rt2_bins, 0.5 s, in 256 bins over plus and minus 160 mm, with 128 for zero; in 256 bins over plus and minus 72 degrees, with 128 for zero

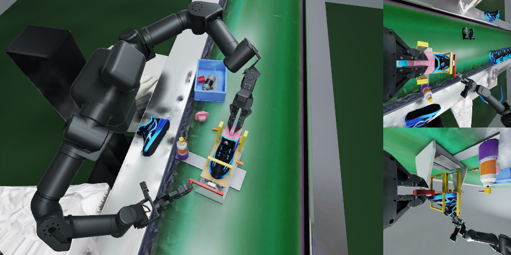R 354 -215 171, 72 69 0, -1 0 100, 20. L 491 31 325, -11 -58 -80, -98 20 -1, 16. Camera 441 -513 1197, -13 50 -86, 97 24 -1

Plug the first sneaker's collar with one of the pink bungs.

0 128 128 128 128 128 128 255 127 129 127 128 128 128 179
